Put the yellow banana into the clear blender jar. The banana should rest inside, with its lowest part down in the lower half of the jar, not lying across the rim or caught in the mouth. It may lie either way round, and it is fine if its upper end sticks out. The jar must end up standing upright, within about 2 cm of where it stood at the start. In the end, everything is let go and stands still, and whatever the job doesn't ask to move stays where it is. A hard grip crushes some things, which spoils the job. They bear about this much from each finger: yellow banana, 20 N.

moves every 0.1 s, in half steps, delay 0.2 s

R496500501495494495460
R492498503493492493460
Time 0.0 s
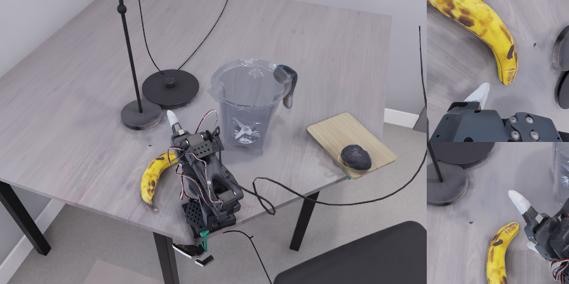C547 R478672395473587541539549422115

R488498504490488489460
R486498504488484488476
R486500504486484486488
R486500504486486486500
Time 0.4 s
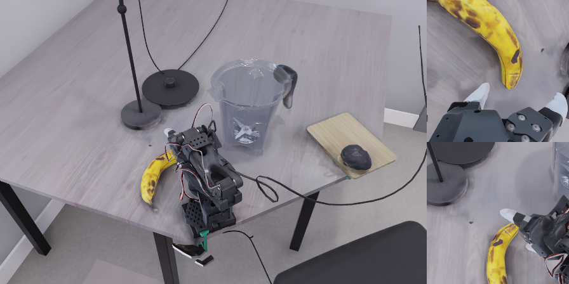C547 R477673395477592532549539422070

R491498505493490493500
R489500508495492495500
R487502508493490493500
R491500505495492495500
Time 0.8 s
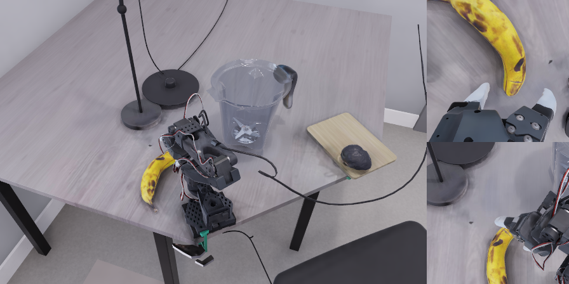C547 R475674395484596521559526424062

R495496505
R495494507
R495494507
R495494505
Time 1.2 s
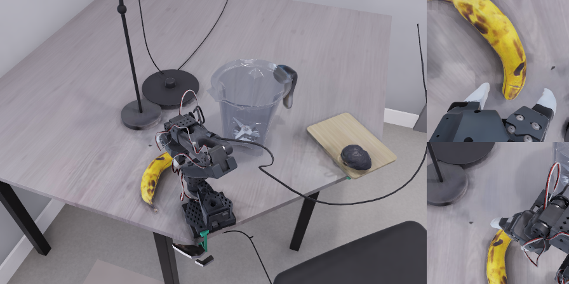C547 R474675395487598516563521426062

R495494505
R497494507
R497494507
R497494507
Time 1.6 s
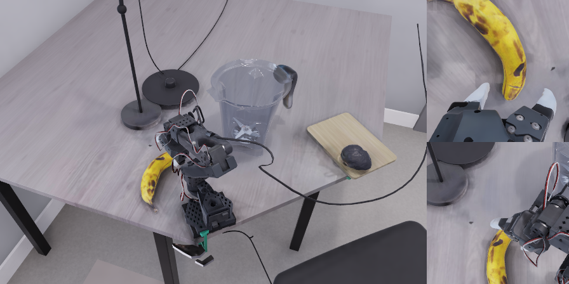C547 R474675395487598516564520426062

R497494507505502503500
R497494507505502503500
R497494507505502503500
R497494507505502503500
R490508514507504505500
R487526520507504505500
R492536513
R497536505
R500524500
R502520498498502498493
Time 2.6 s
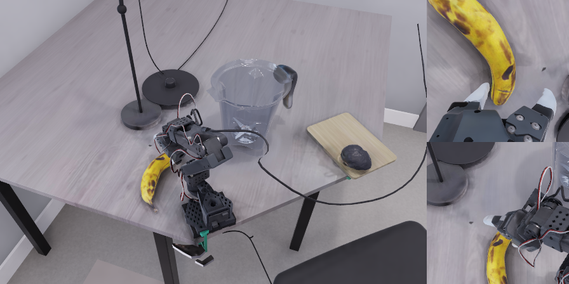C547 R471678399483596522563527427062

R500520498500502500493
R502518498498500498495
R498512500498500498485
R493506505498500500486
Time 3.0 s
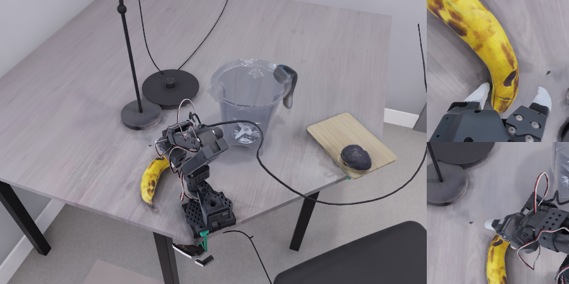C547 R471682399483596522563527427056

R493502505500502500490
R493500507500502502483
R493502507500502500484
R495504505500500500479
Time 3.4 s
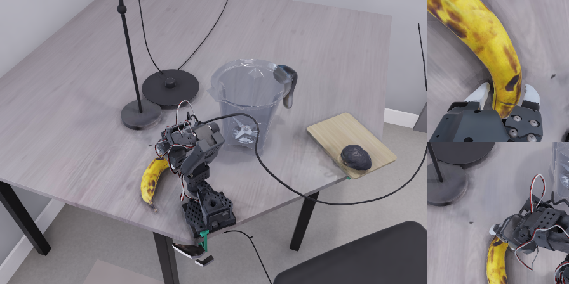C547 R471684400485597520563525427039

R500506500498502500485
R502504498498502500488
R501504496498502498491
R503504495498502498491
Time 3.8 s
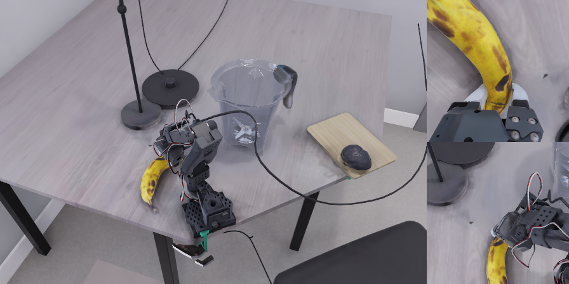C547 R469683402483596522563528428025

R503504495498502498491
R501504496
R501504496
R503504495
R503504495
R501504496
R503504495
R503504495
R501504496
R501504496
R501490496
R502478498
R495456509500500500490
R486434524509498507490
R474412553524496512490
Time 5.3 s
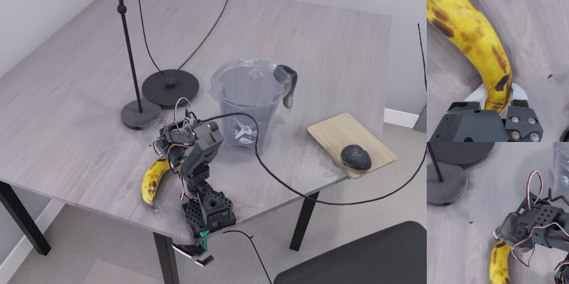C547 R470682400486597518564523427024

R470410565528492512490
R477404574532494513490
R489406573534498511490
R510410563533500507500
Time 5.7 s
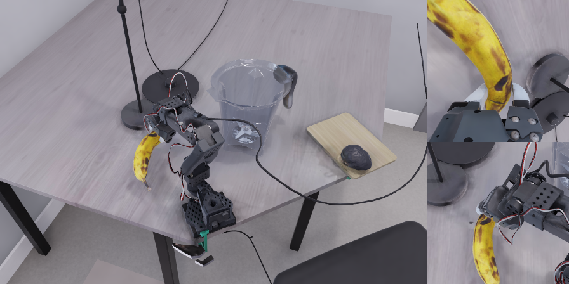C547 R464665411476592532566540436023

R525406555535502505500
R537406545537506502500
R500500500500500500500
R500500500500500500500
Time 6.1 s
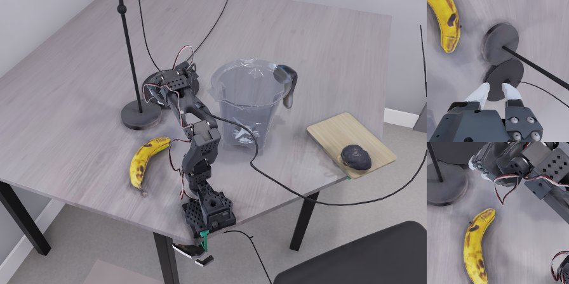C547 R465645423471578555564559451015

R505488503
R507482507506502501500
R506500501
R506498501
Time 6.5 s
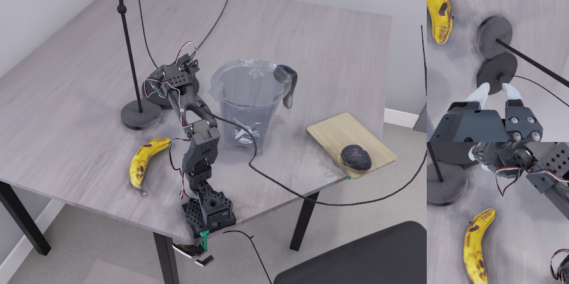C547 R465643424470577557565560453015

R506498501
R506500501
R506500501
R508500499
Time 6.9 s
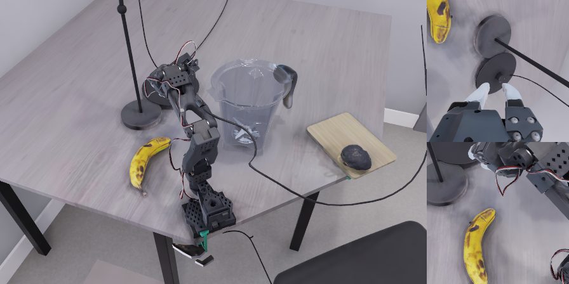C547 R465643425470576557565560453015

R502524490487502496540
R499548480476500491540
R495564468468498487534
R490568461463496485515
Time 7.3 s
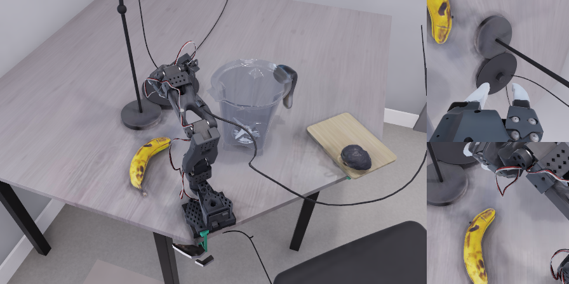C547 R465645424471578555565558452036

R494546475474498492506
R496544472476498491500
R495558464470498488500
R495546470476500490500
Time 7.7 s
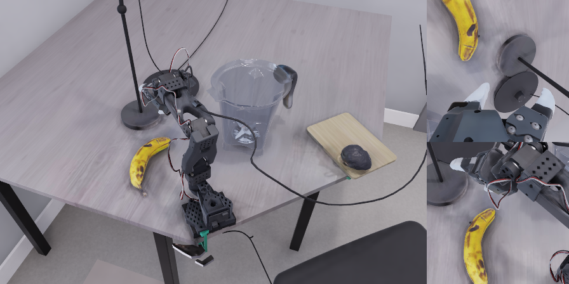C547 R464655419476588540571544445061

R496538474480500491500
R494540473480500491500
R495542470480500489500
R497528480487500492500
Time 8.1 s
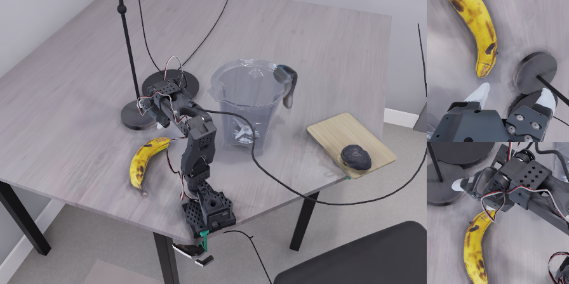C547 R463664413482595525575530441061

R498522484489500494500
R500520484489502494500
R500518486491502495500
R498516488493502495500
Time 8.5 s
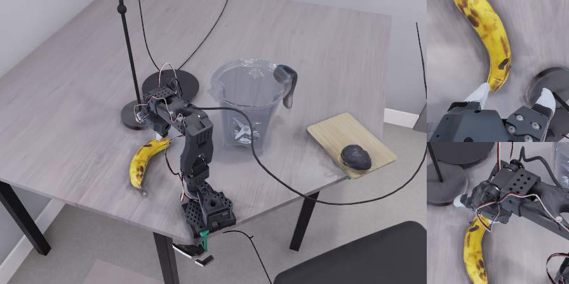C547 R462669409487598516577520440061

R498516488493502497500
R498516488493502497500
R500516488493502495500
R500512490493502497500
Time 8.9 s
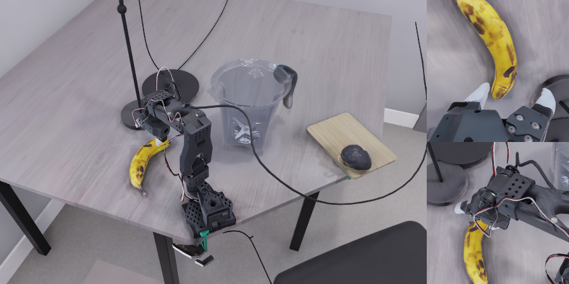C547 R462672407490599512578515439061

R499506494
R499504496
R499502496
hold
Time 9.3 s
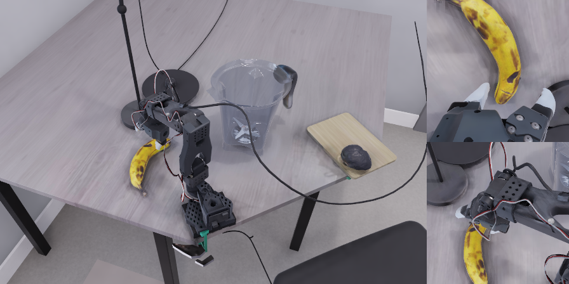C547 R462673406492599509578512439061

hold
hold
hold
hold
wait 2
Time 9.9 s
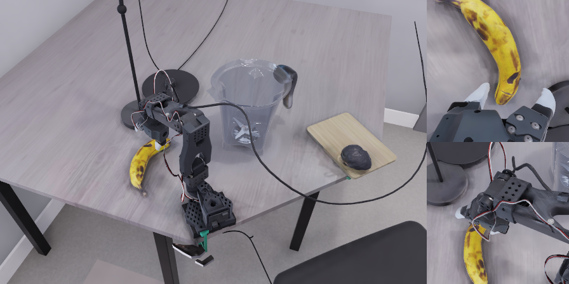C547 R462673406492599509578512438061

R496520503
R492538503500498500500
R494544501
R496538501
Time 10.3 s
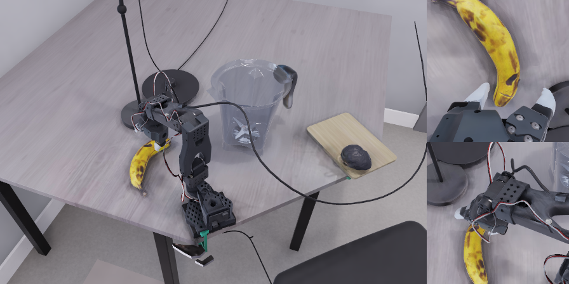C547 R461676406491599510577513438061

R500522500
R500518498498500498495
R498520500500500498495
R500518500
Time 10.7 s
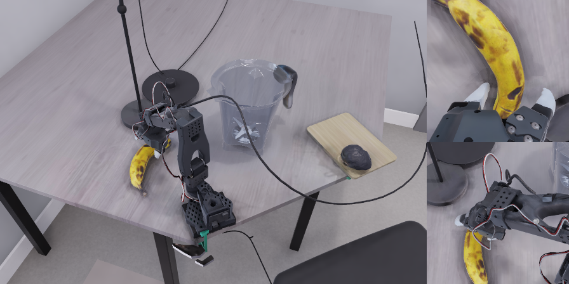C547 R460682406492599509578512439060

R496510503500500500485
R491504507500500500486
R487502510500498500490
R493502507
